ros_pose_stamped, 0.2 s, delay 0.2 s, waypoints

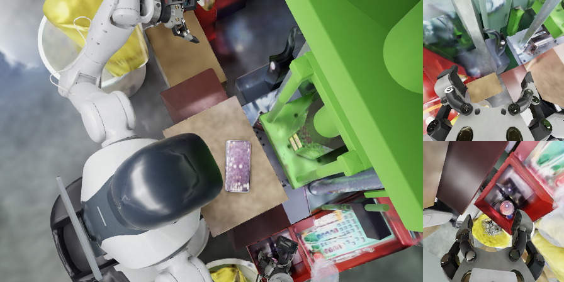R 264 -347 171, 14 32 -94, 65 -75 -16, 89. L 357 450 434, 76 -31 -57, -38 -92 -1, 121. Camera 149 -91 1691, 7 14 -99, 90 -43 0
right_pose: {position: {x: 0.2638, y: -0.3467, z: 0.1711}, orientation: {x: -0.927, y: -0.331, z: -0.120, w: 0.130}}
right_gripper: {position: 0.0888}
left_pose: {position: {x: 0.3574, y: 0.4505, z: 0.4345}, orientation: {x: 0.868, y: -0.174, z: 0.457, w: 0.086}}
left_gripper: {position: 0.1206}

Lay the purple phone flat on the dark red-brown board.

right_pose: {position: {x: 0.2629, y: -0.3129, z: 0.1974}, orientation: {x: -0.858, y: -0.443, z: -0.180, w: 0.188}}
right_gripper: {position: 0.0980}
